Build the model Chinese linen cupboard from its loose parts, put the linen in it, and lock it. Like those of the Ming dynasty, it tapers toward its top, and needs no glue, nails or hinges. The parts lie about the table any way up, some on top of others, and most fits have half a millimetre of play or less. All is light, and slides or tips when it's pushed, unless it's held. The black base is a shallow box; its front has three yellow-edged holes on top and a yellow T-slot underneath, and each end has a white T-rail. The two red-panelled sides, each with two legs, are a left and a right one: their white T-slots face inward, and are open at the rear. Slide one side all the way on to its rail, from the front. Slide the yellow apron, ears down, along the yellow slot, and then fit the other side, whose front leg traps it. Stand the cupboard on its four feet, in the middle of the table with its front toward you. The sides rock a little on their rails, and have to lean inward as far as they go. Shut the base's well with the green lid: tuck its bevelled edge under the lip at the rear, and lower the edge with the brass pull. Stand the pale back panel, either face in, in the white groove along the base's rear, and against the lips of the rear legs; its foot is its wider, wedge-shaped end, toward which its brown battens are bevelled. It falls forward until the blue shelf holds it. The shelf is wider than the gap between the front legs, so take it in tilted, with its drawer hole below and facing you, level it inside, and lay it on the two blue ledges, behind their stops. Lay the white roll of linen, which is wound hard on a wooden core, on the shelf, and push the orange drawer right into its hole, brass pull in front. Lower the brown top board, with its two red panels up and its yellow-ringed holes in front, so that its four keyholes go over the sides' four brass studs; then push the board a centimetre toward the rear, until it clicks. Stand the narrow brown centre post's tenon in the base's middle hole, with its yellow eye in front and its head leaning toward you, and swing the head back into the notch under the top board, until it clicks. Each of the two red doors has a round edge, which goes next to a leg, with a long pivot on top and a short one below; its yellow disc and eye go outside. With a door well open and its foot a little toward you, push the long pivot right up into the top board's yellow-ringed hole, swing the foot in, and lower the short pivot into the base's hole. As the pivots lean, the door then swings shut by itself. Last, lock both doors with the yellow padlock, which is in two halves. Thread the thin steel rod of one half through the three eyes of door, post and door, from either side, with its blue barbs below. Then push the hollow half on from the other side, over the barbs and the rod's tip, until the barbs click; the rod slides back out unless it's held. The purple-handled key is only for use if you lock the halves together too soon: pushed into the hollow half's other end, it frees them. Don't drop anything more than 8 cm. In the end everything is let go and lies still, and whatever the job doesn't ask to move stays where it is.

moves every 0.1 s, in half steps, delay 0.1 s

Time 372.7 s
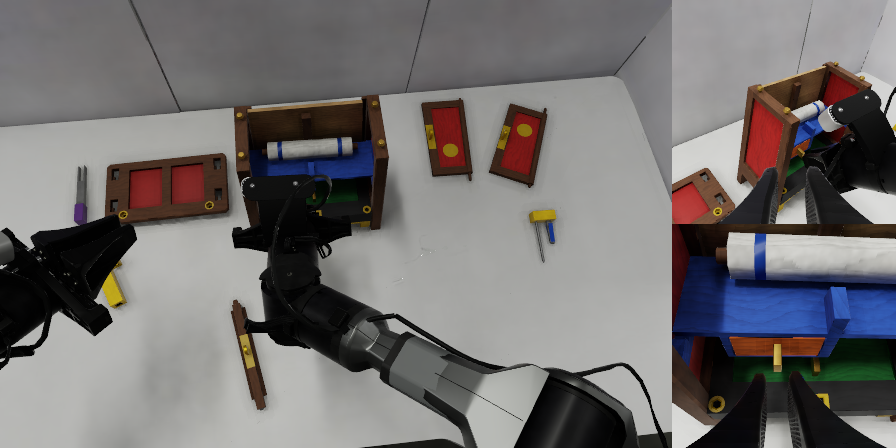C568 R484656320491564576599501511011 L447613297558534574581483444014

R512466435 L505544583473490490493
R514464433 L509548581473490492500
R534458455502498502500 L513552579475490492495
R554452477501496506500 L515556578476488494500
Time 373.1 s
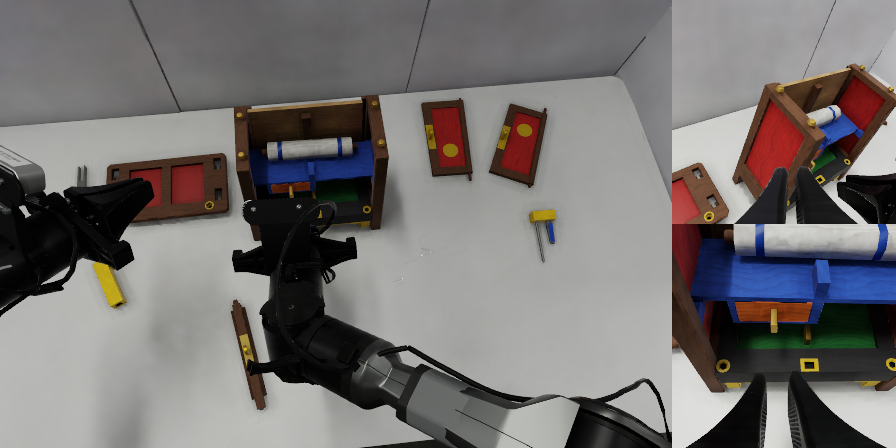C568 R485653312491564576599501511011 L448618308558540571581472449004

R567450490501494508500 L518556574476488494500
R572452508503494512500 L520554568478490494500
R571456516503494514500 L525550562482490496500
R571460520503492514500 L527548559484492497500
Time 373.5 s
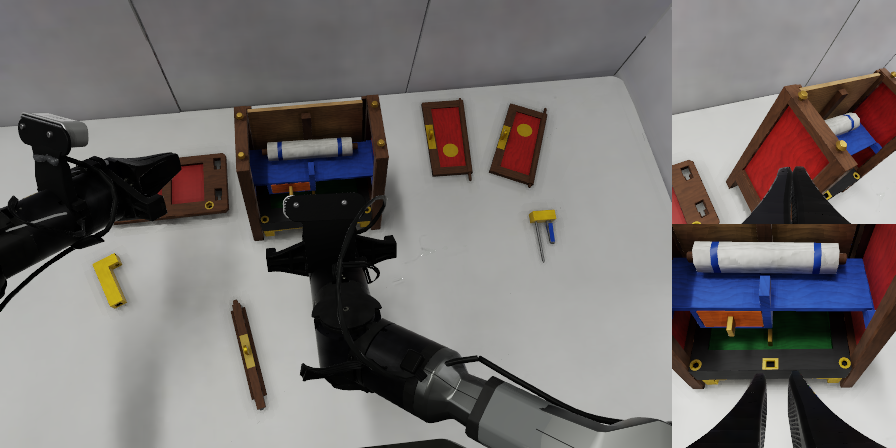C568 R495645310488564576599505512011 L452625320557545568582462456000

R570462522505492516500 L530540549488494499500
R570462522507490517500 L531532539490496501500
R568464524506490519500 L531528531494496501500
R568464524508488521495 L524518526496496502500
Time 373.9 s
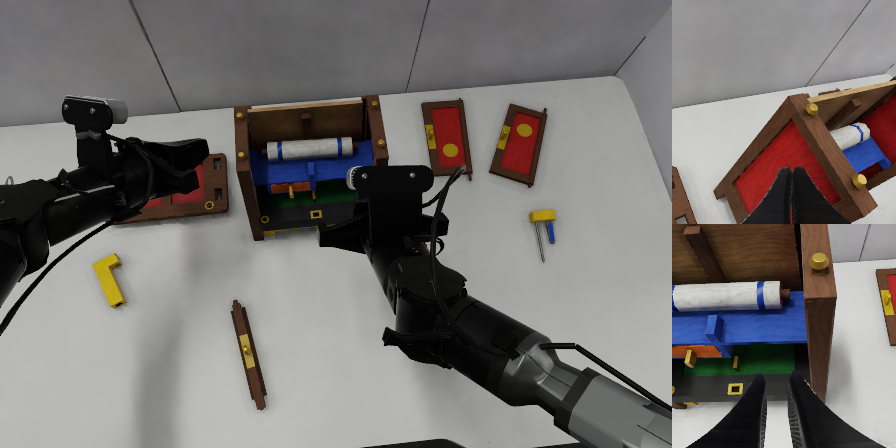C568 R508639315480561576598515514011 L458630328557548566582458460000

R566464524510484521495 L518510522498494504500
R562466521510484521500 L514504519500494502500
R560466525512480523500 L507504515
R558464527514476525500 L497510510
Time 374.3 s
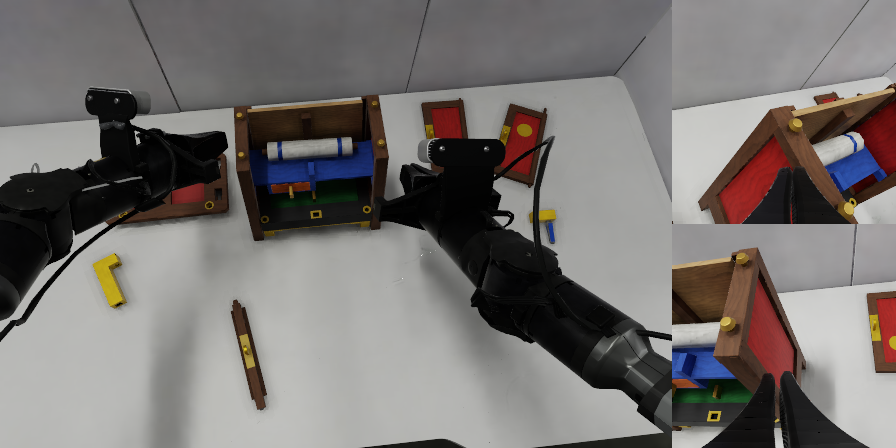C568 R522634322468554578594528520003 L464630331557549566581457461000

R537472515510480519500 L493512507
R519480514508472519496 L491512507
R510484519506468521500 L491512507
R487500531502460520500 L493512507
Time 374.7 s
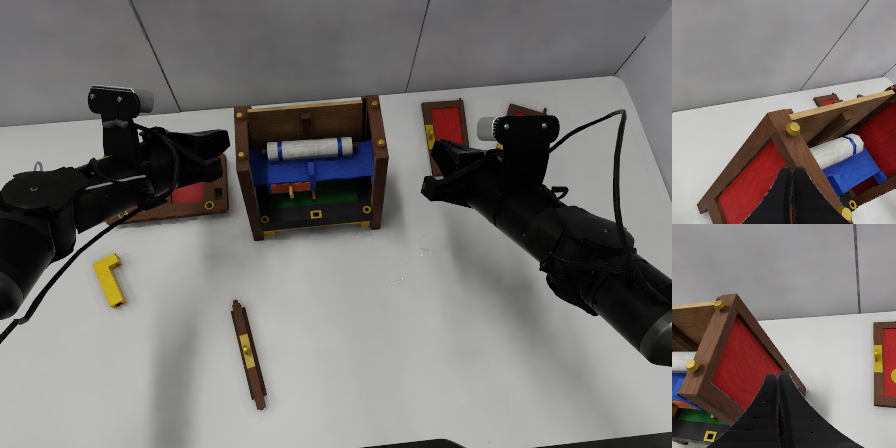C568 R530629327453544577587537532000 L464630331557549566582457461000

R465512535501460516500 L494508505
R460514523499468510500 L496504504
R457510510499480506500
R459506507498490502500
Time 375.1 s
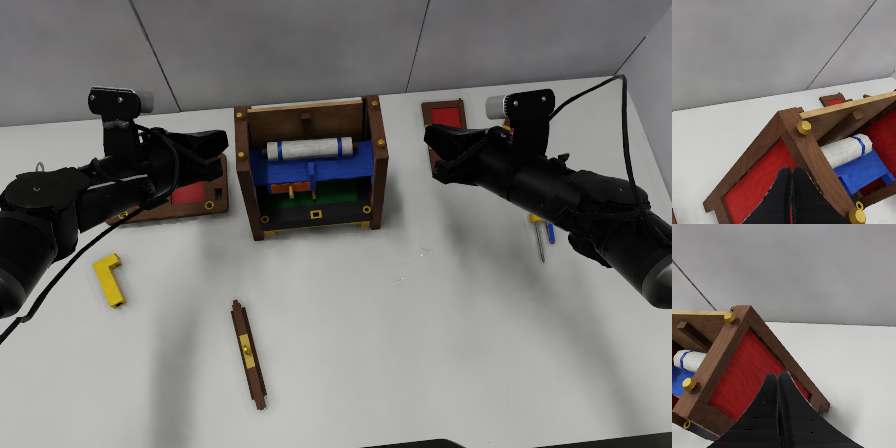C568 R528631333437539566577543547000 L464632332556549567582458462000

R459504507498492500500
R460504503498494500500
R468504499
R474502498
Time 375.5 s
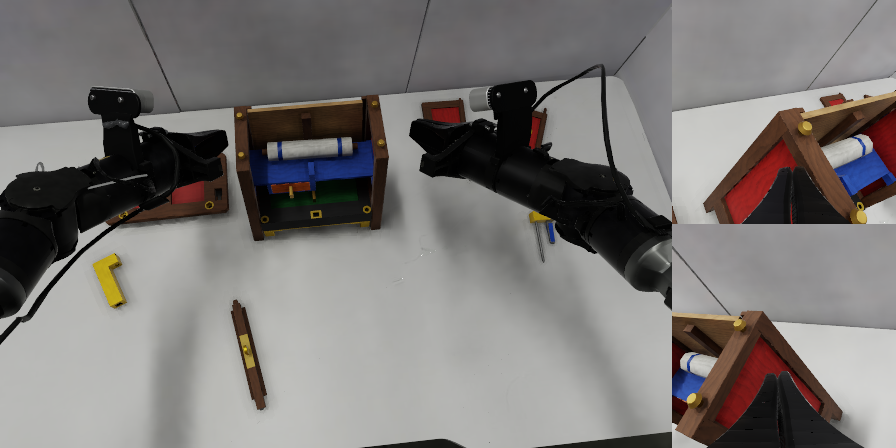C568 R523632335434540564575544550000 L463632332556549567583458463000

R476498500
R474498502500498502500
R472498502
R474498500
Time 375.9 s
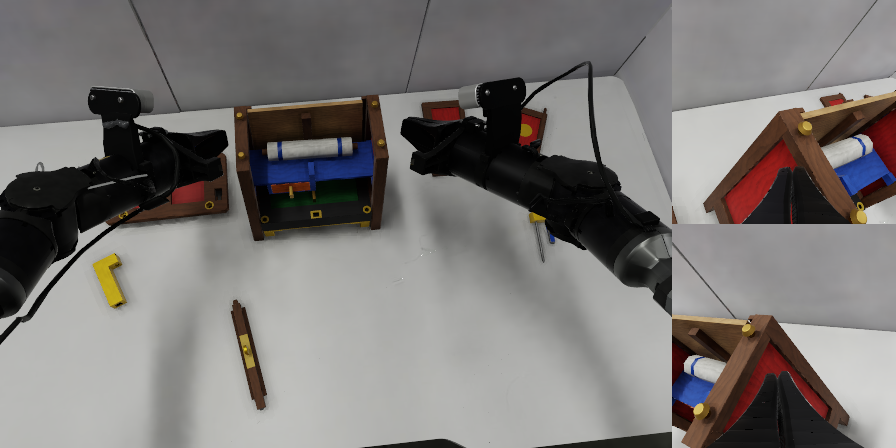C568 R521632336434539564574544550000 L463632332556549567583458463000

R478498498
R484498497
R488498497
R490498495
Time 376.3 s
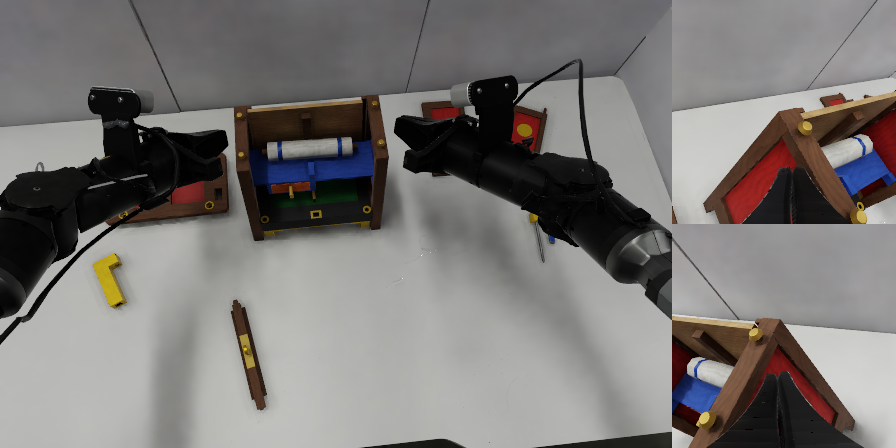C568 R519632337433539563574544551000 L463632332556549567583458463000

R490498495
R490498495
R492498495
R494498497
hold
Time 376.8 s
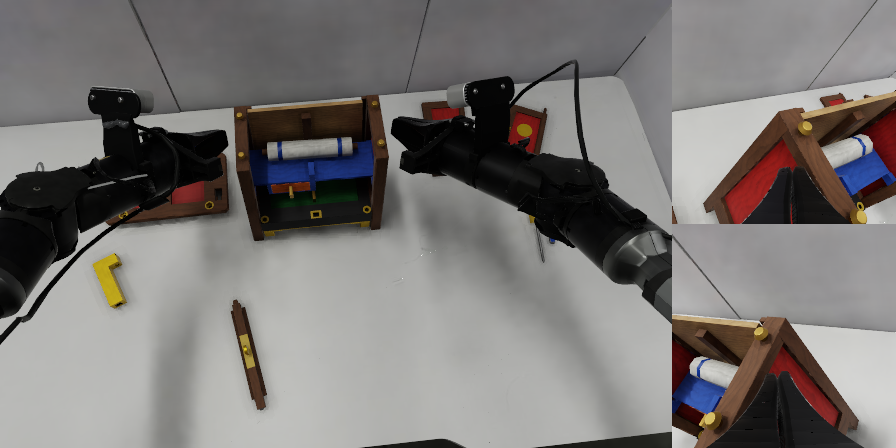C568 R518632336433539563574545551000 L463632332556549567583458463000

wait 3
R496498500 L504500500
R492498499 L508500499
R488498501 L512504497498498502500
R488496501502498502500 L516506495
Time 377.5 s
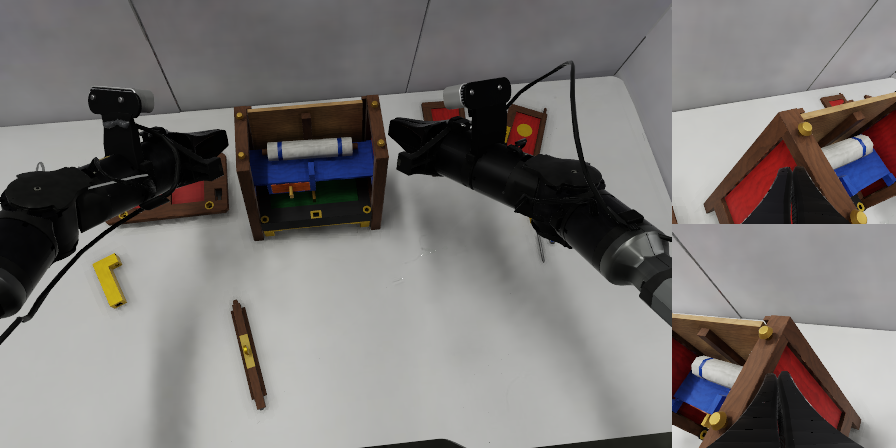C568 R517632336433540563574545551000 L464632332555549567583458463000

R488498501 L516506495
R486500503 L516504497
R484502501 L516502497500498500500
R484504501 L516498499
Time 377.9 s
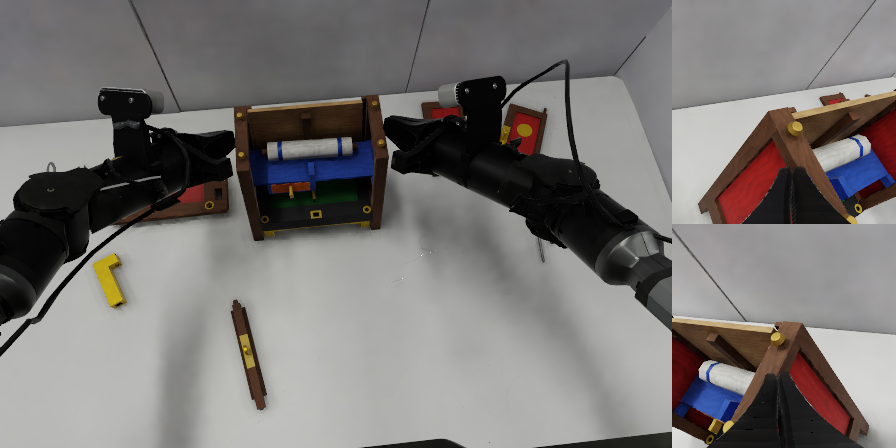C568 R515631336432538563573545551000 L466632332554550567583458464000

R490504501 L512498499
R494506501 L508498499
R498506502 L508498497
R498506502 L508498497
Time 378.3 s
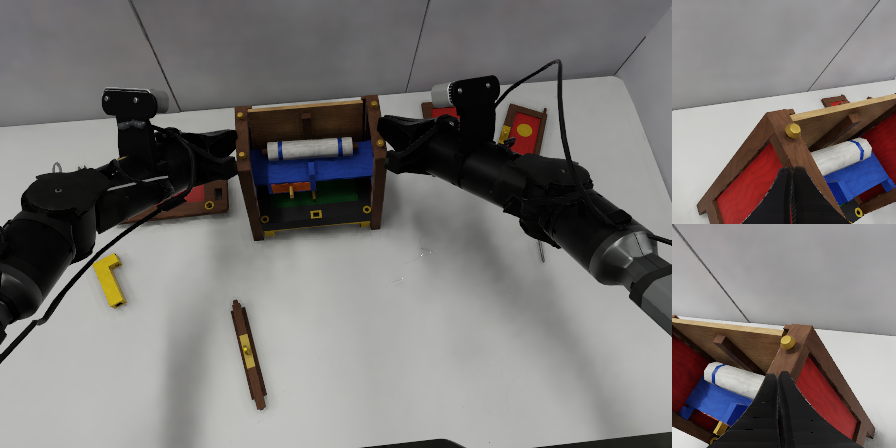C568 R514631336432538563573545551000 L467632332553550568584458465000

R498506502 L508498497
R498506502 L508498497
R500506502 L508498497
R500506500 L506498499
R500506500 L506498499
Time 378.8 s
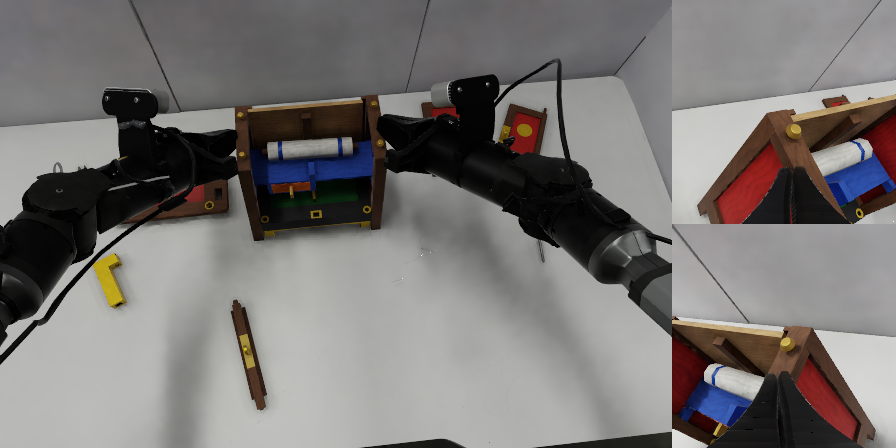C568 R513631336432538563573545551000 L467632333553550568584459465000

R500506500 L506498499
R500506500 L506498499
R500506498 L506498499
R500506498 L504498498
R500504498 L504498498
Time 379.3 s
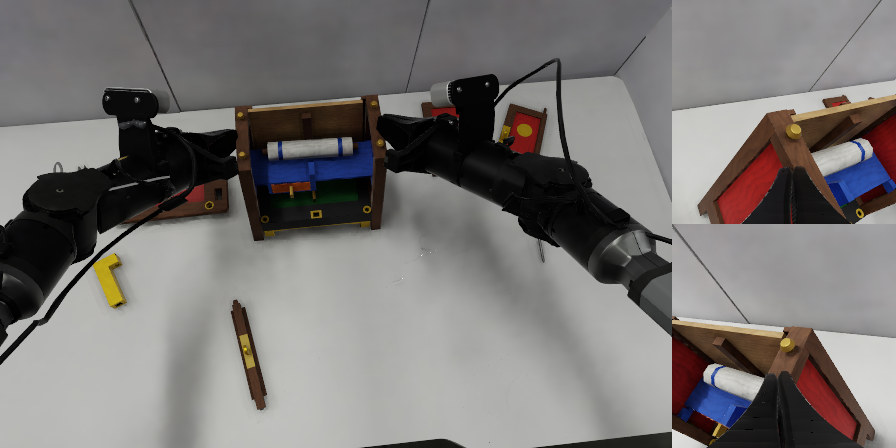C568 R513631336432538563573545552000 L467632333553550568584459465000

R500504498 L504498498
R500504498 L504498498
R500504498 L504498498
R500504498 L504500498
L504500498
L504498498
hold
L504500498
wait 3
R510496499500498500500 L498500498
R520488498502498502500 L492498499
R526484498 L490498499
R526482500504500502500 L488498499
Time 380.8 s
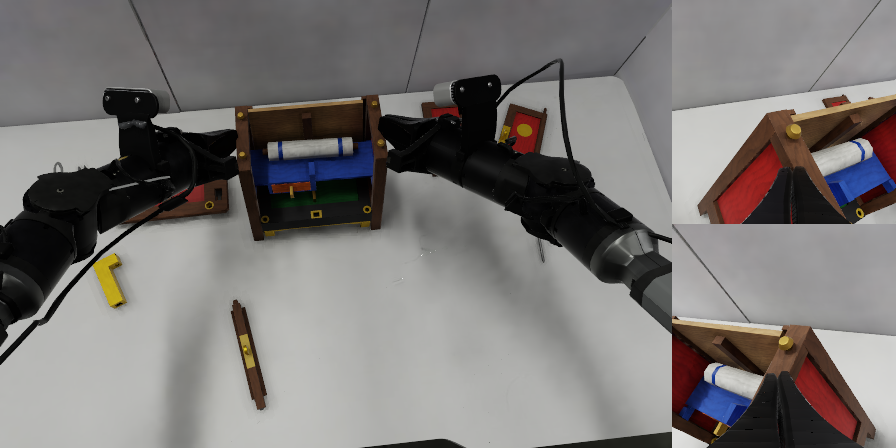C568 R514631336432538562572546551000 L467632333553550568584459465000

R520496502 L488498501
R516510503504502498500 L486500501
R510508505 L486500501
R507500507 L486498501
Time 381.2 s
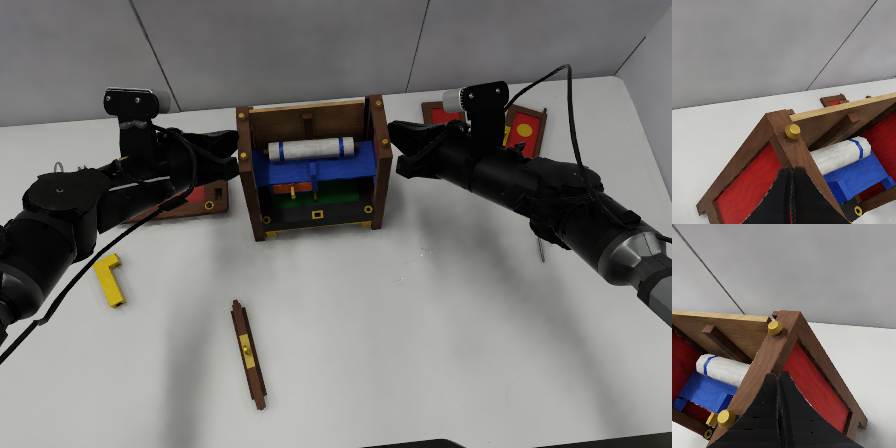C568 R517633335431538562572546552000 L467632332554550568584458465000

R507492509506502503500 L486498503
R499484510506502503500 L486500503
R493478509508502503500 L486500503
R489472509508502503500 L488500503
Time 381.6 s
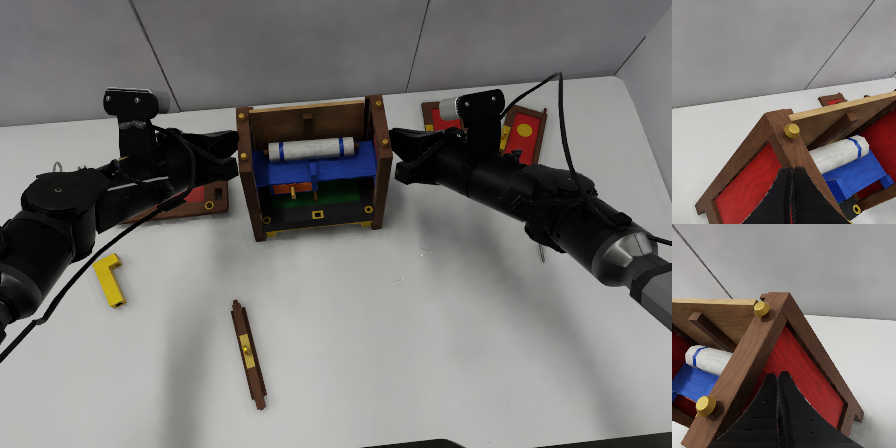C568 R517637335432540562573546551000 L467632332554550567583458464000

R489470509508502501500 L494496505
R487470509508502501500 L497494508502496500500
R487470509508502503500 L499498506
R487468509508502505500 L500502504
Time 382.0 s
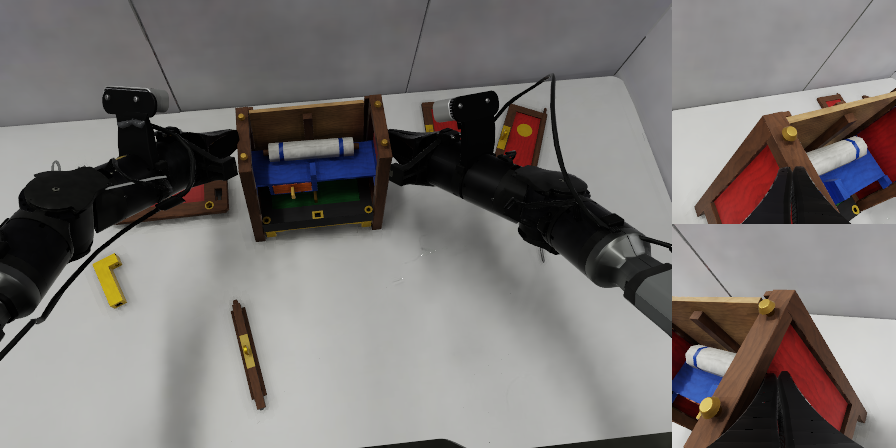C568 R515637335432540562573545551000 L467631332555550567583458463000

R491468511508502505500 L500504504
R495468512508500503500 L498506504
R495468510508500503500 L498506504
R497466510508500503500 L496506504
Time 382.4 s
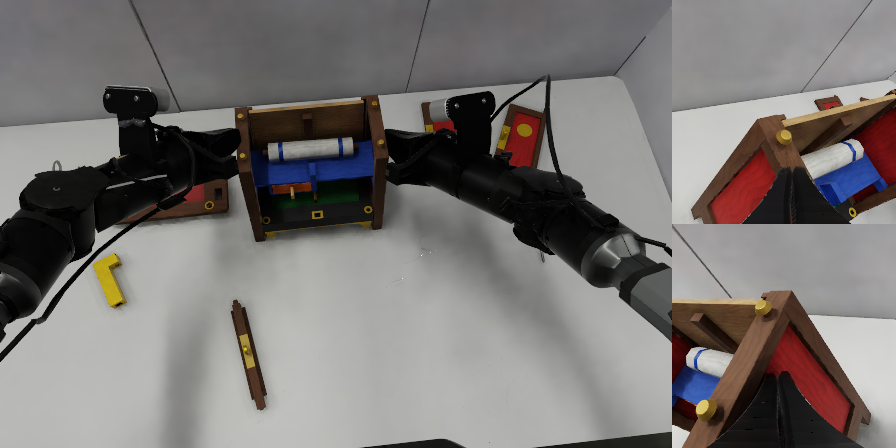C568 R514638335433540562573546550000 L468631332555549567583457463000

R497468508508500503500 L496506504
R497472506508500503500 L496506502
R498476504 L498506502
R496478502 L498506500
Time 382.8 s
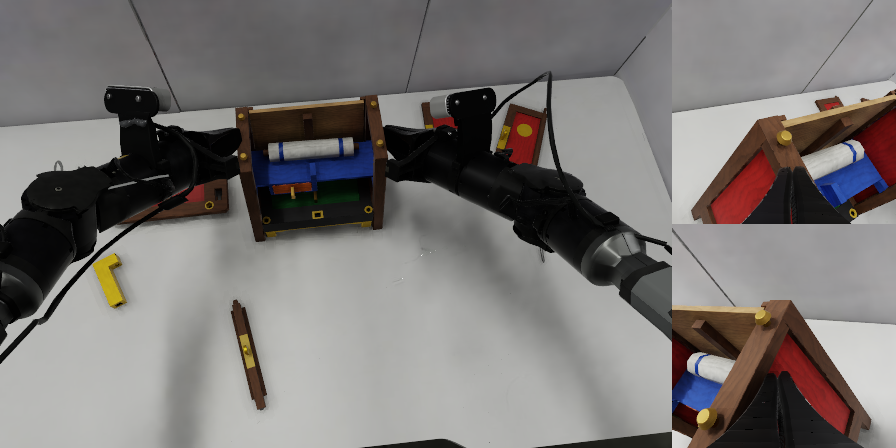C568 R514637336433539563574545550000 L468631332555549568583458463000

R496480502 L496506500
R496484500 L498506500
R496490498 L498504500
R496492498 L498504500
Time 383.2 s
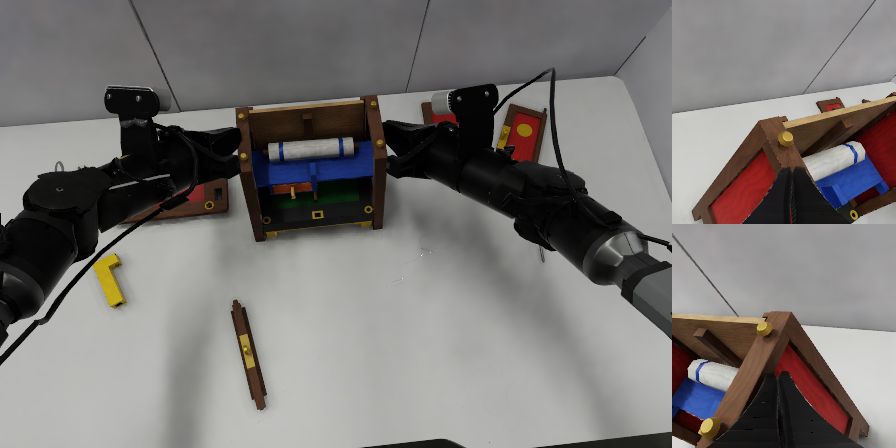C568 R515635337433538564574545551000 L468631333554549568583458464000

R496494498 L498504500
R496496498 L498504500
R496496498 L498504500
R496496498
R496498498 L498504500
R496498498 L498504500
R496498498
R496498498
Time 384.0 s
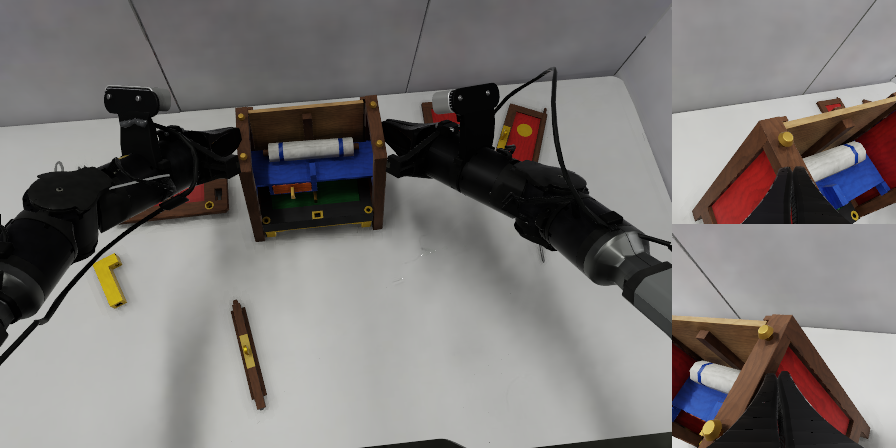C568 R515634337433537564574545551000 L468631333554549568583458464000

hold
hold
R512494499 L483494492
R528490500502500502500 L467486487502500498500
R536496499 L454486472
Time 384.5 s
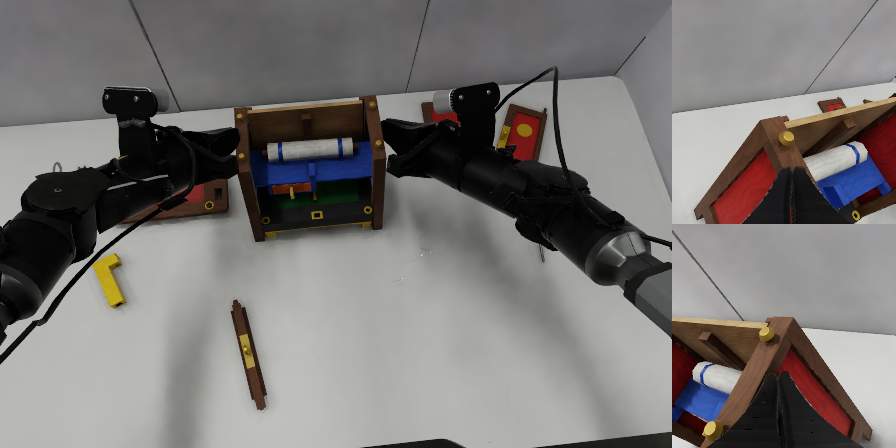C568 R515633336432536564572545552000 L466631332554550568584458465000

R544512500500504496500 L451482462
R552530500495508492500 L451494468502496500514
R554538499493510491500 L450512480497490506509
R546538500493510491500 L459520490495490508505
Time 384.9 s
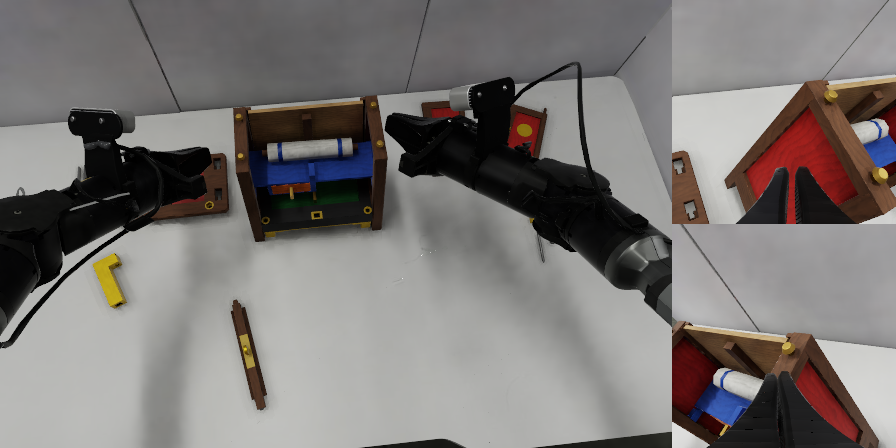C568 R516628335429531563569546556000 L457635327551553568585459468007

R542542500493510491500 L459532505493484511504
R544546502493510489500 L459542513491480515505
R542546502491510491500 L463544515491480515500
R538542505491510491500 L462554517490480517506
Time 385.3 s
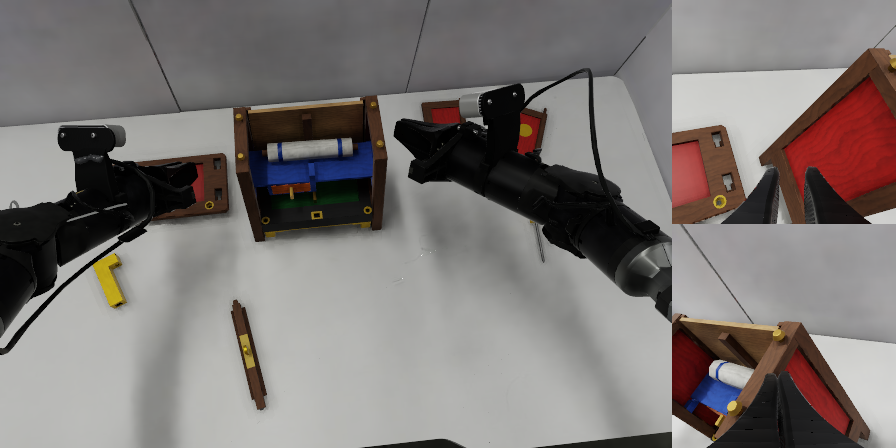C568 R519629333429532563570545556000 L450642326541560569590463477013

R534538507493510491500 L460558519490478519506
R532536507493510491500 L466548517492480517500
R530536507493510491500 L462550519494478520507
R529536509493510493500 L460554521498478522507
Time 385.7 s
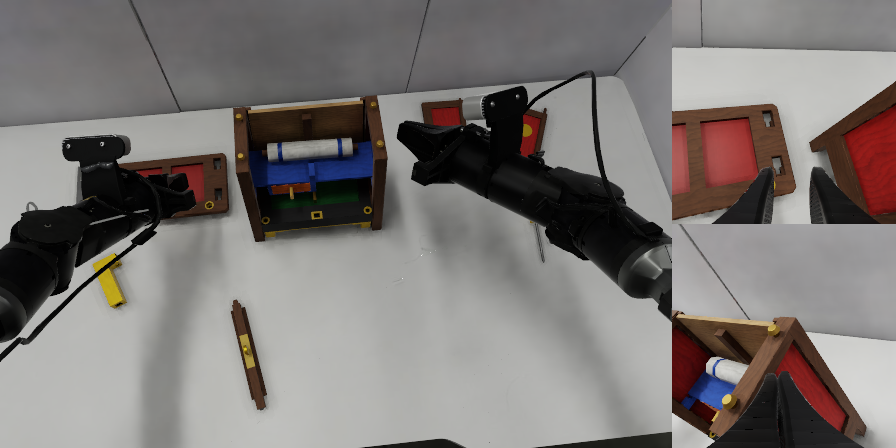C568 R519630333429532563570545555000 L444653328527568568596472490020

R531536509493510493500 L464546521500480520500
R527532508493508493500 L464546519502482520507
R517524508494506496500 L468540519506482519507
R508518503496504498500 L470536520506484519500
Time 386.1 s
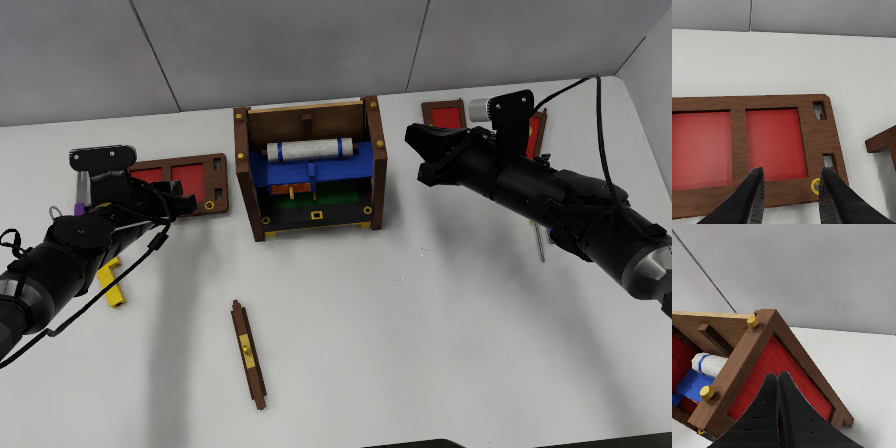C568 R523632334432535564573545552000 L438662330511572569599484501029

R502514500 L476526518507486515500
R500508500 L483520517511490513500
L487514517513492511500
L492512517513494507500
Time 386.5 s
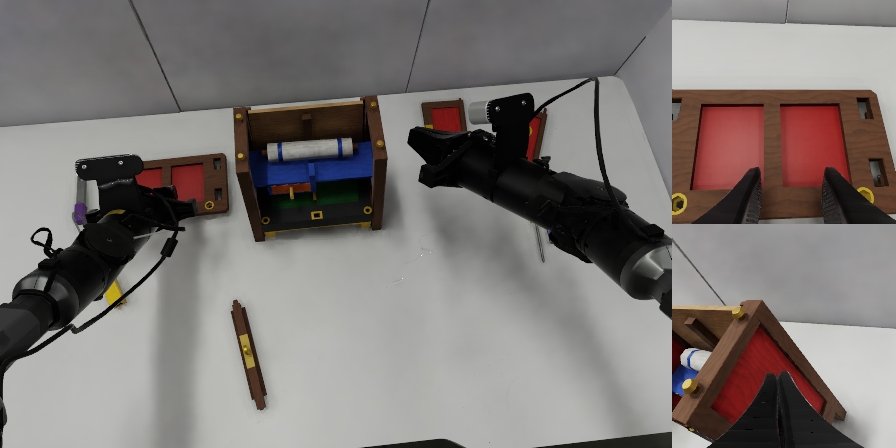C568 R523634334433537565574544551000 L434669331499571570599493508031

L495506516511496507500
L495504516512496505500
L495502516511496507500
L495502516512496505500
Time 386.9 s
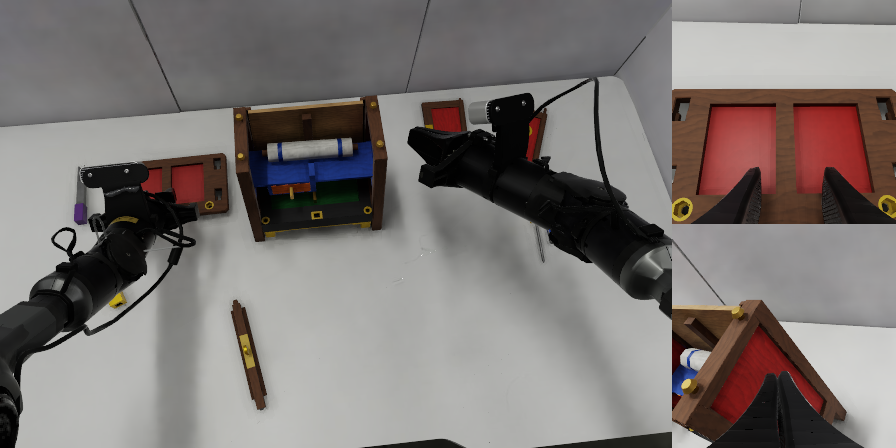C568 R523634334433537565574545551000 L432673332494568573599497510031

L497502516510496505500
L499496512508498503500
L501492510508498503500
L503488510506498501500
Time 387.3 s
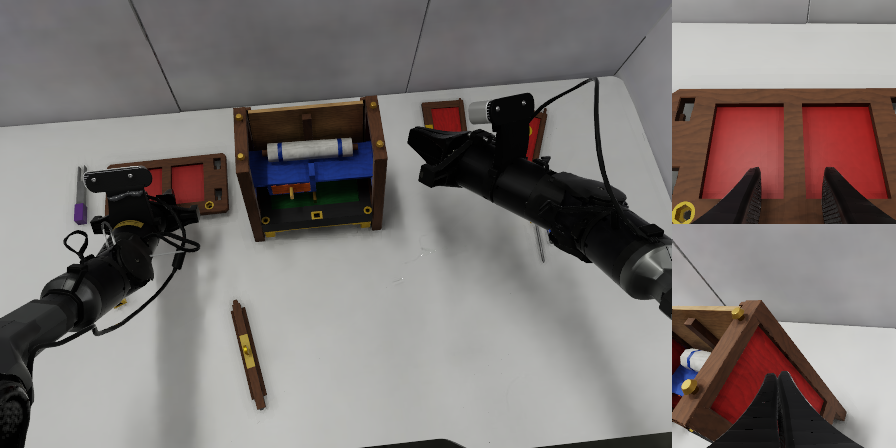C568 R523634334433537565574545551000 L431675333491566574599499512031

L503488510
L503488510
L503488510
L501488510
L501488510
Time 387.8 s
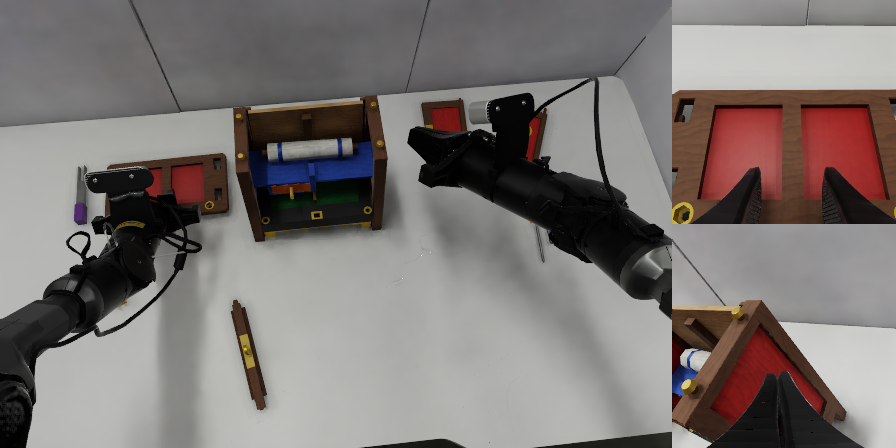C568 R523634334433537565574545551000 L431675333491566575599500512031

L499492508
L500496504
hold
hold
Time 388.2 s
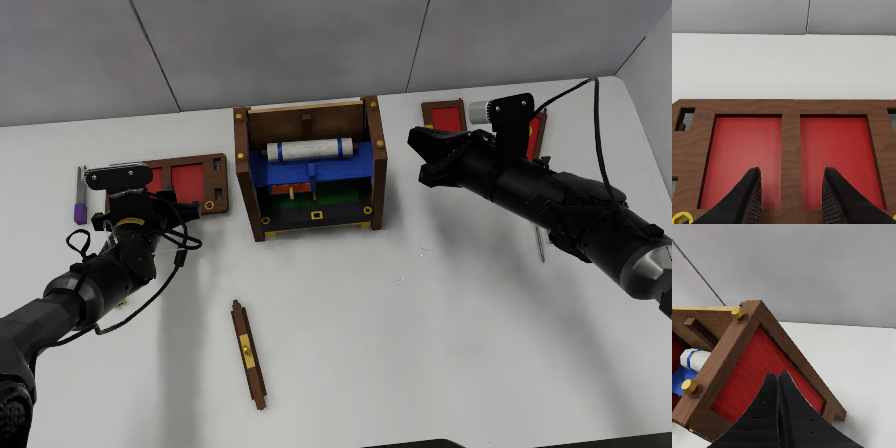C568 R523634334433537565574545551000 L431674334491565576599499513031

hold
L495510512
L492516521502500500500
L490520523
L490520519
L488518517
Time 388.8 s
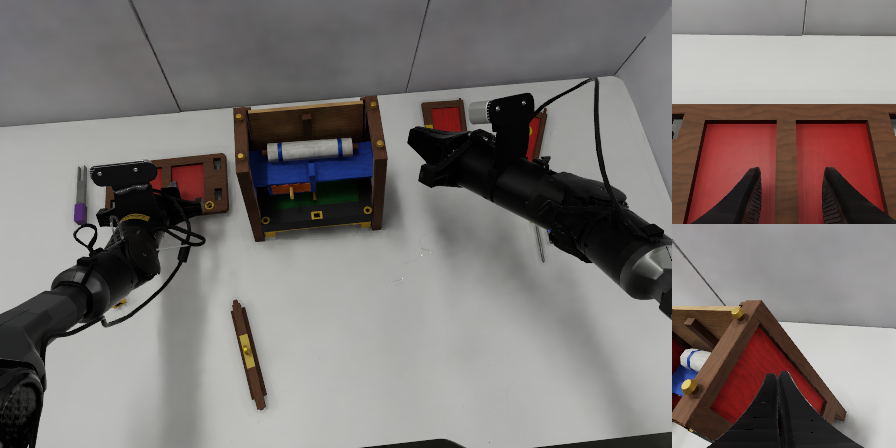C568 R523634334433537565574545551000 L432676337491564576599499512031

L491518513
L491512509
L494512505
L494512505
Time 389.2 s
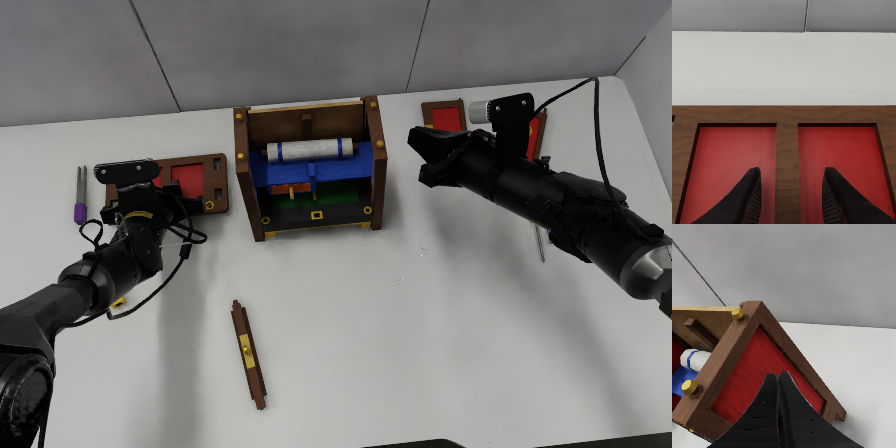C568 R523634334433537565574545551000 L432679339491564576599499512031

L496516506
L496516504
L496510502
L494504501
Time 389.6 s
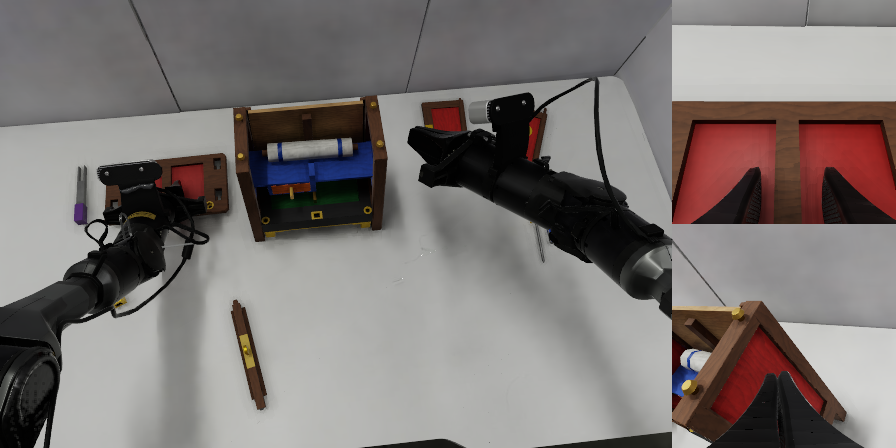C568 R523634334433537565574545551000 L431681339491564576599499512031

L494500501
L494500501
L494500501
L494500501
L496500500
L496502500
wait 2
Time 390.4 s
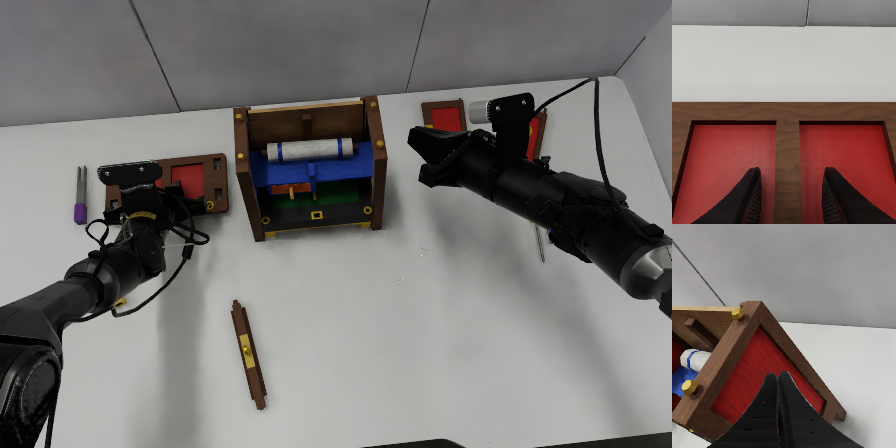C568 R523634334433537565574545551000 L431681340491564576599499512031

hold
L498506496496500500500
L499510494492498501500
L498510496494498501500
L500510498496500500500
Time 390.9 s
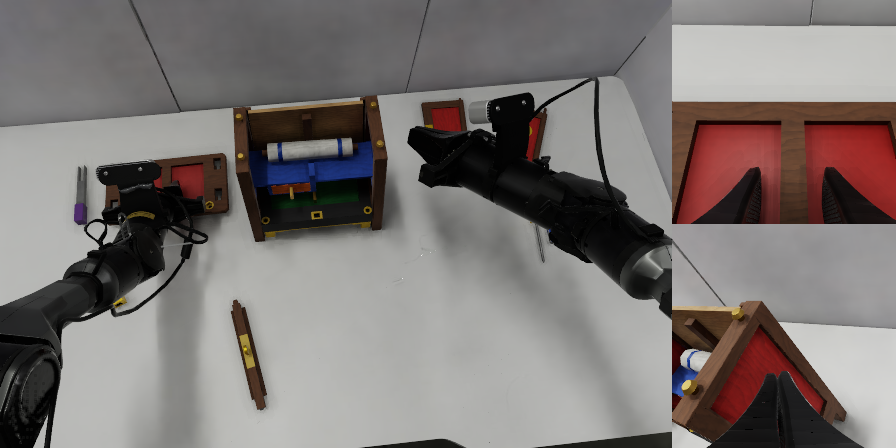C568 R523634334433537565574545551000 L430681340490564576599500513031

L502510498
L502510498
L504508500
L504508500500502498500
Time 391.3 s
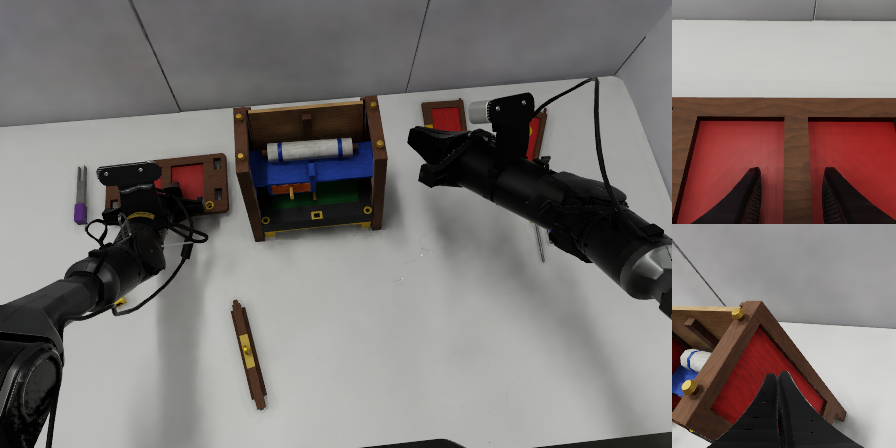C568 R523634334433537565574545551000 L430682340490565576599500513031

L500500500500500500500
L500500500
hold
hold
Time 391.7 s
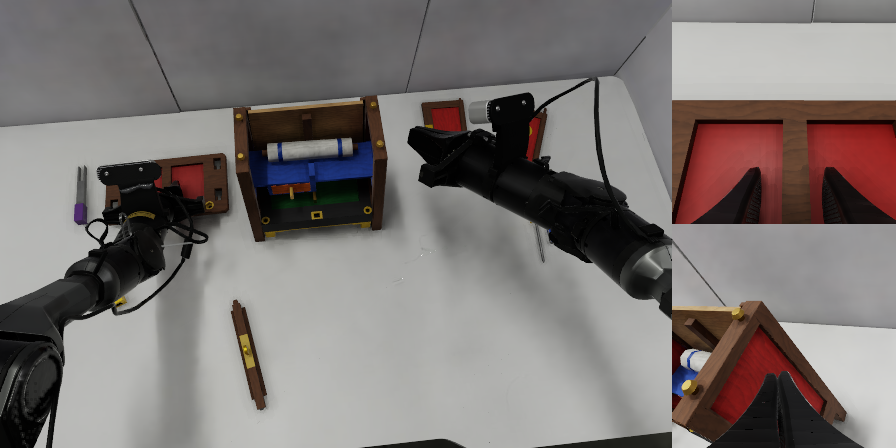C568 R523634334433537565574545551000 L430682340490564576599500513031

hold
hold
R504496476506502503500 L500500500500500500469
R506492454511504507500 L500500500500500500469
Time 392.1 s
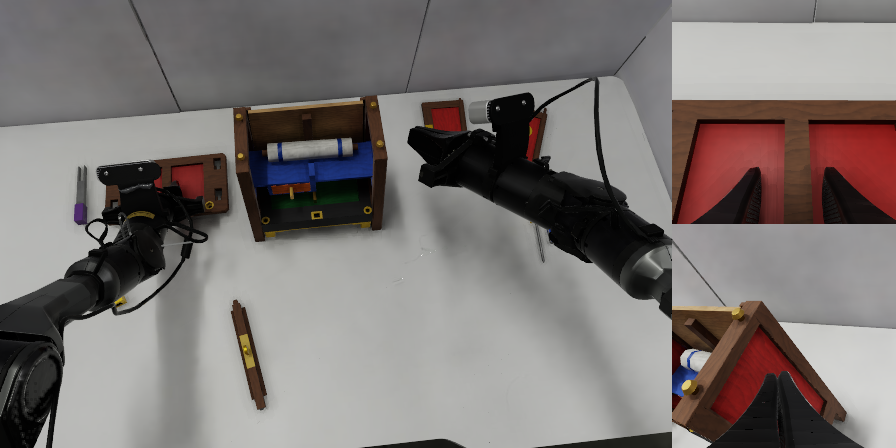C568 R523634334433537565574545551000 L430682340490564576599500513031

R507492436517508510500 L502502498500500500483
R506490432521510510500 L502502498500500500487
R489514443516508505500 L500502498500500500487
R474538454510506503500 L498502498500500500487
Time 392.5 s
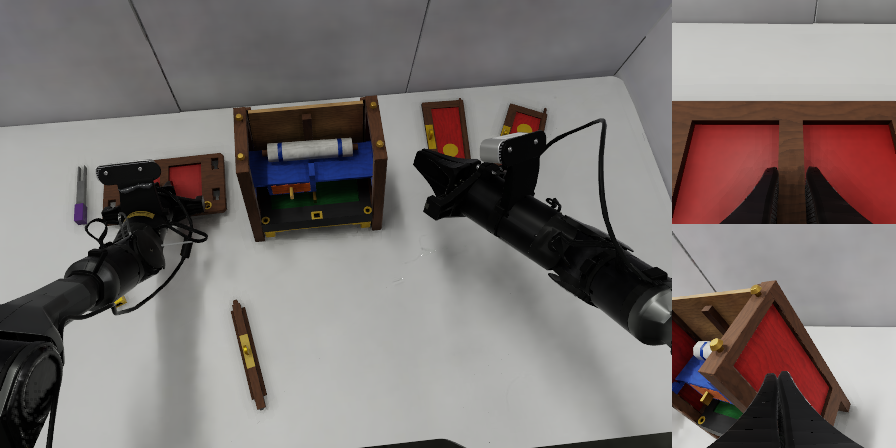C568 R525634326435530570574544551000 L430682340490564576599500513014

R467550463
R465564469500502496500 L500488498
R466574471497502492500 L502474496498500498490
R464580471493500489500 L503462494
